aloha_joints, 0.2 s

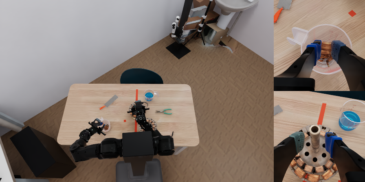R joints 18 7 -36 88 5 -30 -34, 366 -14 173, 81 7 -58, 10 -99 2, 35. L joints -9 -66 49 68 -43 -28 -21, 251 267 108, 60 -48 -63, -62 -78 0, 18. Camera -161 -8 1370, 48 -1 -88, -6 -100 -2
[-0.149, -1.156, 0.857, 1.192, -0.750, -0.489, -0.364, 0.19, 0.306, 0.128, -0.632, 1.541, 0.084, -0.529, -0.590, 0.37]

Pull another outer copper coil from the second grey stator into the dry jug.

[-0.150, -1.156, 0.857, 1.191, -0.750, -0.490, -0.365, 0.00, 0.308, 0.115, -0.628, 1.544, 0.085, -0.539, -0.578, 0.42]
